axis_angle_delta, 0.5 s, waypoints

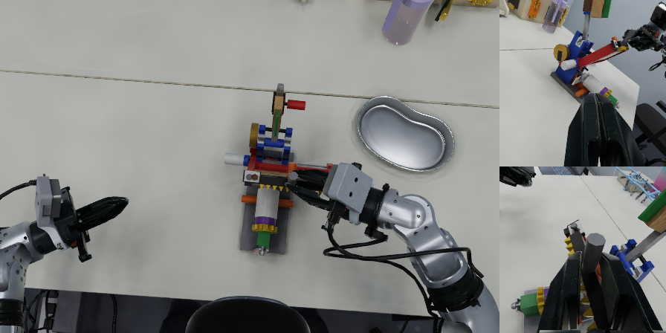R 275 -52 181, 34 90 -27, 94 -33 9, 15. L 239 201 141, 46 -89 -2, -76 -41 51, 0. Camera 68 2 925, 29 1 -96, 5 -100 0

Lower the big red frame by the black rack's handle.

right position: -4.4 0.4 -3.0; rotation: -0.38 -0.92 0.09 24.1; gripper: 1.5
left position: 0.0 0.0 0.0; rotation: -0.10 -0.89 -0.44 0.1
